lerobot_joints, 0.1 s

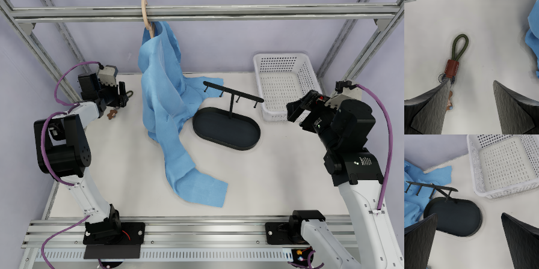R joints 0 47 53 -22 -1 20, 303 -290 307, 96 3 -28, -7 -93 -35, 84. L joints 11 112 74 6 19 12, 529 359 103, 84 -16 -52, -19 -98 -1, 57. Camera -109 -2 855, 51 1 -86, 0 -100 -1
{"right_j1.pos": 0.3, "right_j2.pos": 46.9, "right_j3.pos": 52.9, "right_j4.pos": -22.1, "right_j5.pos": -0.8, "right_j6.pos": 20.4, "right_grip.pos": 100, "left_j1.pos": 10.6, "left_j2.pos": 112.4, "left_j3.pos": 73.9, "left_j4.pos": 5.5, "left_j5.pos": 19.2, "left_j6.pos": 11.7, "left_grip.pos": 68}

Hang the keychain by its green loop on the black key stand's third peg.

{"right_j1.pos": 0.3, "right_j2.pos": 46.9, "right_j3.pos": 52.9, "right_j4.pos": -22.1, "right_j5.pos": -0.8, "right_j6.pos": 20.4, "right_grip.pos": 100, "left_j1.pos": 10.9, "left_j2.pos": 123.8, "left_j3.pos": 94.1, "left_j4.pos": -11.9, "left_j5.pos": 22.0, "left_j6.pos": 17.9, "left_grip.pos": 67}
